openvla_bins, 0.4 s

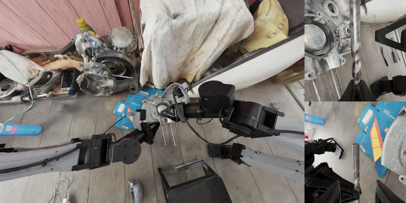R 60 45 371, -82 12 56, 55 -7 83, 40. L 21 104 392, 74 -31 60, 61 -8 -79, 6. Camera 612, -2 -34 -94

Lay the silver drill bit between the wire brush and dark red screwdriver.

116 130 137 131 127 128 102 128 128 128 128 128 128 0
